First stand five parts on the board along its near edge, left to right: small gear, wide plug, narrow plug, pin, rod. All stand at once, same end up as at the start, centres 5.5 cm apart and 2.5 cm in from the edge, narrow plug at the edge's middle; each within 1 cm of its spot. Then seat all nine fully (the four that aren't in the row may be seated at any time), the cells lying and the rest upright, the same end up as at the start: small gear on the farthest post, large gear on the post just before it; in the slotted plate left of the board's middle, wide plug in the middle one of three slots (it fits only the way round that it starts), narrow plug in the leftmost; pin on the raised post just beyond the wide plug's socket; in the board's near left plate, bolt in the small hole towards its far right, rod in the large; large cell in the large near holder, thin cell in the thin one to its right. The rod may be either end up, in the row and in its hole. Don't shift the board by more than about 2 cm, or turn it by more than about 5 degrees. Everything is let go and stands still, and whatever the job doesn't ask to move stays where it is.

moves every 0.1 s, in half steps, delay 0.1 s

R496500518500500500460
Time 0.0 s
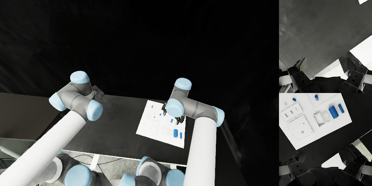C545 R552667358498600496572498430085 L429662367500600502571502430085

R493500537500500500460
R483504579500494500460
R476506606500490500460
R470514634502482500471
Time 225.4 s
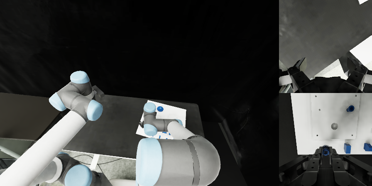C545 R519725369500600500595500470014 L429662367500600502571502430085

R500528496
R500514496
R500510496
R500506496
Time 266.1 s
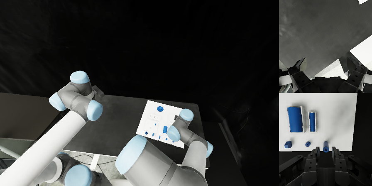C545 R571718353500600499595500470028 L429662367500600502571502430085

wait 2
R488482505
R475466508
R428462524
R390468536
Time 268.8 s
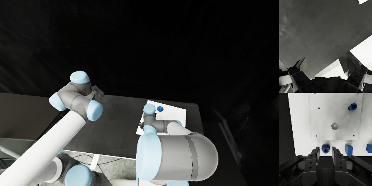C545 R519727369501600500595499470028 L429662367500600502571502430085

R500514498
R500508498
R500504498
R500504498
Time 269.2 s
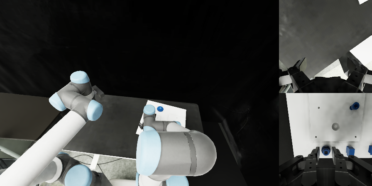C545 R519729369501600500595499470028 L429662367500600502571502430085

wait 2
R500502498500500500473
R500500498500500500473
R500500498500500500475
R500500500500500500487
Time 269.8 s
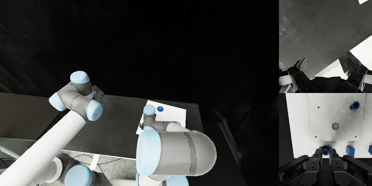C545 R519729369501600500595499470013 L429662367500600502571502430085

R500482500500500500487
R500462500500500500487
R500446500
R500444502
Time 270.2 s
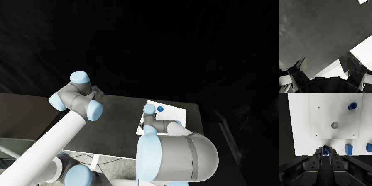C545 R519725369501600499595499470014 L429662367500600502571502430085

R500462504
R500482504
hold
hold
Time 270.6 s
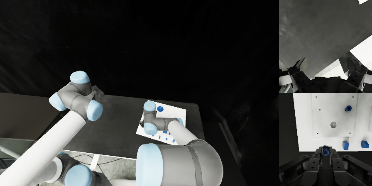C545 R518720369501600499595499470014 L429662367500600502571502430085

hold
R500514502
R502532502
R500546500
R500548498
R500538498
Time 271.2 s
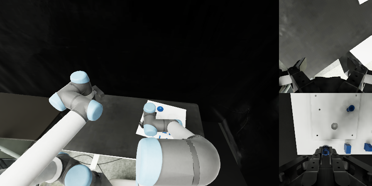C545 R518725369501600500595500470014 L429662367500600502571502430085

R502526498
R502512498
R500506496
R500504496
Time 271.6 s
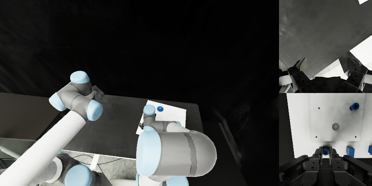C545 R518729369501600500595500470014 L429662367500600502571502430085

R500504496
R502504498
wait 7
R500500500500500500514
R500500500500500500514
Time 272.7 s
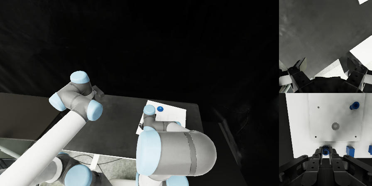C545 R519729369501600500595499470014 L429662367500600502571502430085

R500482500500500500514
R502464498500500500505
R527432492
R553412487
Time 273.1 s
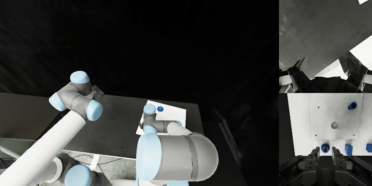C545 R519726368501600499595499470028 L429662367500600502571502430085

R593418476
R615438468
R634464462
R636474460
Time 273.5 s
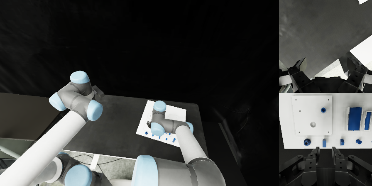C545 R536713363500600499595499470028 L429662367500600502571502430085

R636490458
R636498458
R618514462
R601526469
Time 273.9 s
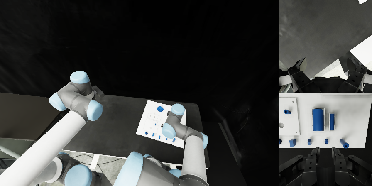C545 R560712356500600500595499470028 L429662367500600502571502430085

R560534481
R531536491
R506522497
R502510498
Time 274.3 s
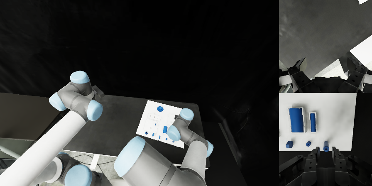C545 R571717353500600500595499470028 L429662367500600502571502430085

hold
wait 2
R488482503
R475466508
R428460524
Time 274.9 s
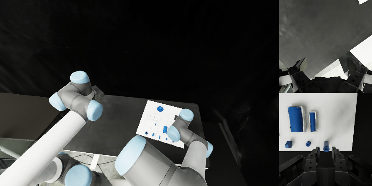C545 R570717353500600499595500470028 L429662367500600502571502430085

R390468536
R355482547
R351492549
R347510549
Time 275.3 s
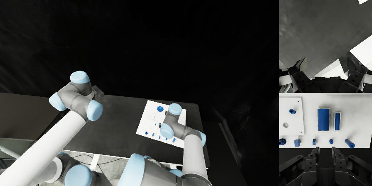C545 R550712359500600500595500470028 L429662367500600502571502430085

R349518549
R370542543
R392556537
R438560521
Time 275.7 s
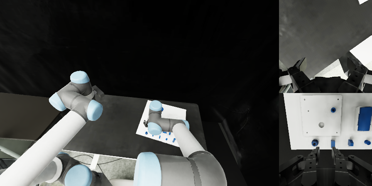C545 R524717367500600500595499470028 L429662367500600502571502430085

R469550511
R496528504
R498512502
hold
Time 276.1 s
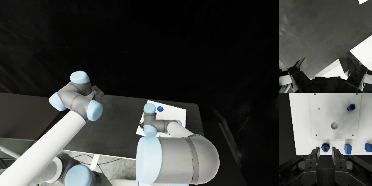C545 R519725369500600500595499470028 L429662367500600502571502430085

hold
R500510500
R500520500
R500526500
R498522500
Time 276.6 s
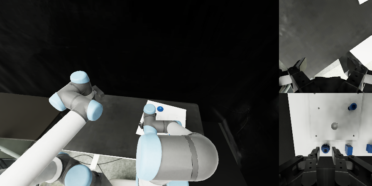C545 R519727369500600500595500470028 L429662367500600502571502430085

R500512500
R500506498
hold
hold
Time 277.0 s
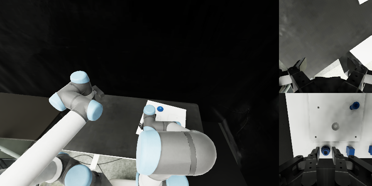C545 R519729369500600500595499470028 L429662367500600502571502430085

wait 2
R500498500500500500473
R500498500500500500473
R500498502500500500475
R500498502500500500487
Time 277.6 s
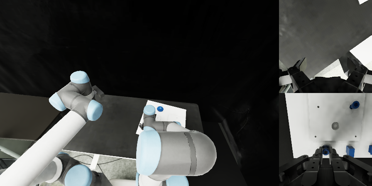C545 R519729369500600500595499470013 L429662367500600502571502430085

R500480502500500500487
R500460502500500500487
R500444502
R500442504
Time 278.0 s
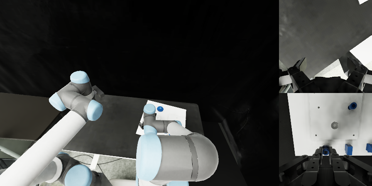C545 R519725369500600499595499470014 L429662367500600502571502430085

R500462504
R500480504
R500496502
R500496502
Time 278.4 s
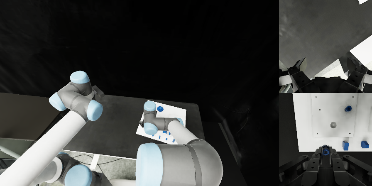C545 R519720369500600499595499470014 L429662367500600502571502430085

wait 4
R500516500
R500532500
R500548498
R500550498
R500540496
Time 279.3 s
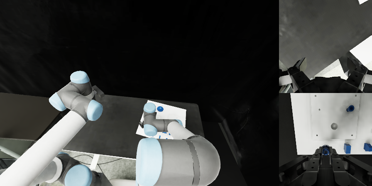C545 R519725369500600500595500470014 L429662367500600502571502430085

R500528496
R500514496
R498508496
R498504498
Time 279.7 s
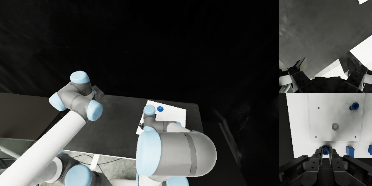C545 R519729369500600500595500470014 L429662367500600502571502430085

R500504498
R500504498
R500504498
R500504498
R500504498
R500504498
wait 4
R500500498500500500514
R500500498500500500514
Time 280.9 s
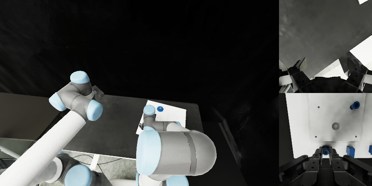C545 R518729369500600500595499470014 L429662367500600502571502430085

R500482498500500500514
R502462500500500500505
R527430494
R553412487
